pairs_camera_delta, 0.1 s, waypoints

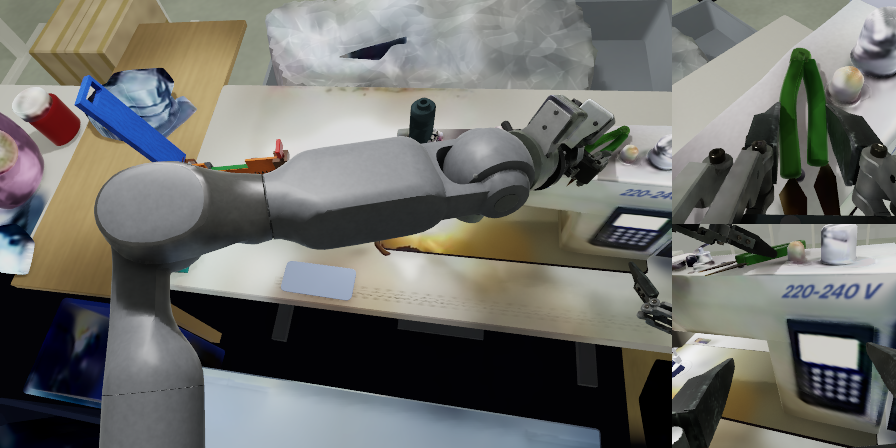R 457 48 628, -12 -72 69, 97 -22 -6, 88. L 399 -116 683, 78 -21 59, 54 71 -46, 30. Camera 870, -16 -44 -88

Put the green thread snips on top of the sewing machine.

L: rotation rx=-0.3 ry=-0.4 rz=+0.6 grip=+14
